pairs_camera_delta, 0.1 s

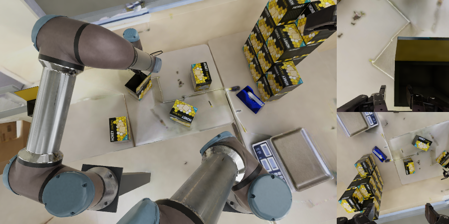R 351 -182 413, 5 -18 98, -100 -7 4, 88. L -167 -265 1188, 5 35 93, -61 75 -25, 40. Camera 1192, -3 -30 -95

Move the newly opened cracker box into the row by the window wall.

L: position x=-2 y=+0 z=+4 rotation rx=+0.0 ry=-0.2 rz=+0.0 grip=-1
